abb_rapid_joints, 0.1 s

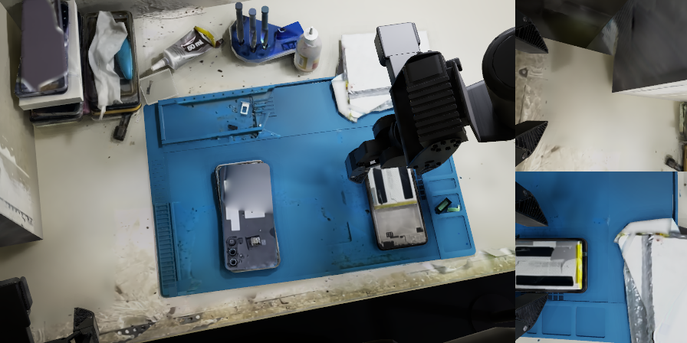R joints -64 -53 92 -100 -142 32 -63, 363 -202 30, 0 0 -100, -4 -100 0, 79. L joints 41 18 11 -149 54 71 46, 237 285 56, 48 17 -86, 12 -98 -13, 80. Camera 151 29 852, 28 -5 -96, -19 -98 0
T_ROB_R: MoveAbsJ [-64.0,-52.5,91.6,-100.4,-141.6,31.7,-63.5], vmax, fine, tool0;
T_ROB_R: g_MoveTo 78.7;
T_ROB_L: MoveAbsJ [40.5,18.2,11.1,-148.6,54.4,70.6,46.4], vmax, fine, tool0;
T_ROB_L: g_MoveTo 79.9;

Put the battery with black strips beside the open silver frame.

T_ROB_R: MoveAbsJ [-63.6,-51.7,92.0,-98.5,-141.2,32.4,-62.4], vmax, fine, tool0;
T_ROB_R: g_MoveTo 77.9;
T_ROB_L: g_MoveTo 78.7;
